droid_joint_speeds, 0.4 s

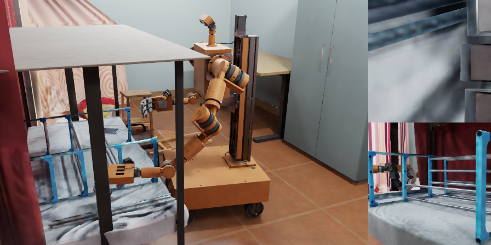R joints 54 -69 -85 -94 19 -27 90, 321 -323 217, -5 99 12, -59 -12 80, 114, tips -131 -31 146, -225 -161 110, -204 -194 105, -174 -219 94. L joints -122 -46 -25 44 120 -41 -16, 651 571 56, -13 -21 -97, 75 61 -23, 35, tips -135 61 127, -131 103 125, -106 129 125, -82 154 114. Torso joints 358. Base. Camera 591 2127 964, -17 -92 -34, -98 18 0

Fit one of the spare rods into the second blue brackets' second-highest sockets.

[0.00, 0.00, 0.00, 0.00, 0.00, 0.00, 0.00, 0.00, 0.000, 0.000, 0.000, 0.000, 0.000, 0.000, 0.000, 0.000, 0.000, 0.000, 0.000, 0.000, 0.00, -0.02, 0.00, -0.01, 0.00, 0.00, 0.01, 0.72, 0.000, 0.000, 0.000, 0.000, 0.000, 0.000, 0.000, 0.000, 0.000, 0.000, 0.000, 0.000, 0.000, 0.000, 0.000, 0.000]
